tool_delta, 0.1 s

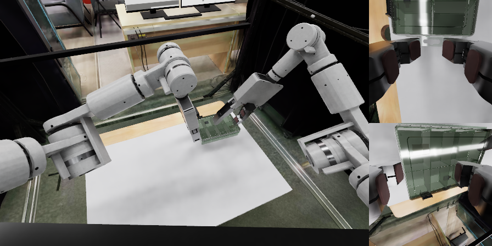R 205 654 548, -44 90 1, -87 -42 -24, 101. L 50 676 497, 19 97 16, 31 9 -95, 40. Base. Head 0 50. Camera 737, 1 77 64, 100 -1 0

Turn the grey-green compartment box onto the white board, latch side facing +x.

R495493502500502496500 L506502505501499496499 B500500500 E500499
